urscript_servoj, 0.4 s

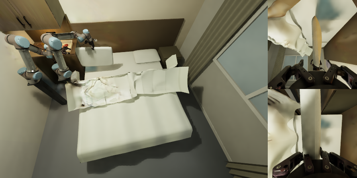R joints -132 -104 -99 -63 86 53, 326 -712 528, 0 -11 -99, 100 -8 0, 43. L joints -116 -115 -126 18 29 41, 317 -356 551, -7 -94 -32, 100 -8 0, 88. Camera -1200 -976 1695, 49 -15 -86, -22 -97 4
servoj([-2.3114, -1.8138, -1.7260, -1.1015, 1.4928, 0.9191]) # right
rq_move(130) # right
servoj([-2.0192, -2.0007, -2.2026, 0.3062, 0.4980, 0.7083]) # left
rq_move(0) # left

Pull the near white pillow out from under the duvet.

servoj([-2.3541, -1.7541, -1.7678, -1.1271, 1.4944, 0.8761]) # right
rq_move(243) # right
servoj([-2.0679, -2.1436, -2.1466, 0.5233, 0.5081, 0.5746]) # left
